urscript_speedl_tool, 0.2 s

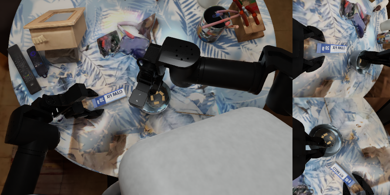R 8 819 200, -5 99 -11, -92 0 38, 6. L -190 857 161, 53 82 22, 39 0 -92, 60. Camera 870, 0 98 21, 100 0 0

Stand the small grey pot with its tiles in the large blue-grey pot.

speedl(in_tool([0.002, 0.000, -0.003, 0.00, 0.00, 0.00]), a=5) # right
rq_move(199) # right
speedl(in_tool([0.000, 0.000, 0.000, 0.00, 0.00, 0.00]), a=5) # left
rq_move(192) # left
